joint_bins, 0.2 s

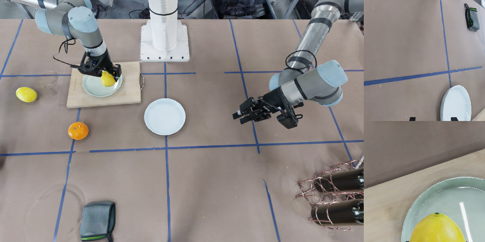R joints 20 -82 118 -84 103 91, 278 -257 71, 0 0 -100, -27 -96 0, 64. L joints -54 -114 -75 -170 -138 -82, 551 267 169, 8 -67 -73, -9 -74 67, 46. Camera 853 4 825, -42 7 -91, 6 100 5

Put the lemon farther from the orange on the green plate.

127 128 124 131 127 129 71 128 128 128 128 128 128 133
